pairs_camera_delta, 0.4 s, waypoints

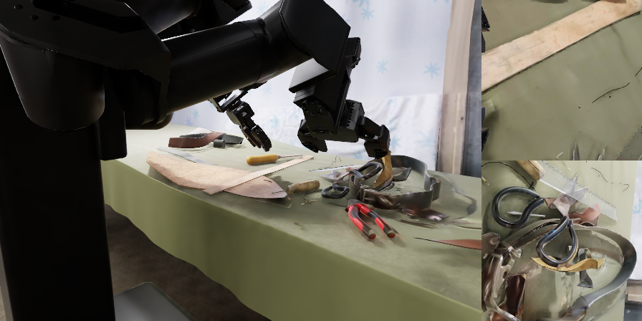R 216 -11 681, 41 41 81, 86 12 -50, 82. L 70 -42 1081, 54 74 39, 38 20 -90, 47. Camera 285, 0 -97 -23

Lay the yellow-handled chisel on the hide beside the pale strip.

L: position x=-41 y=-35 z=+122 rotation rx=-0.4 ry=-5.4 rz=+0.4 grip=+2
